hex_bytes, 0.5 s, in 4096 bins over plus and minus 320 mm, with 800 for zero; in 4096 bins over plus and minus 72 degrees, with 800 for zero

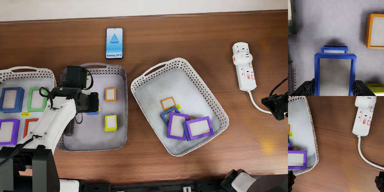R 391 644 241, -25 82 52, 95 11 28, 88. L -208 830 289, 0 96 27, 100 -1 4, 38. Camera 905, 0 93 36, 100 1 0

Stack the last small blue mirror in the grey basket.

8008008008008008000007DB8048AD8087927FFA5A
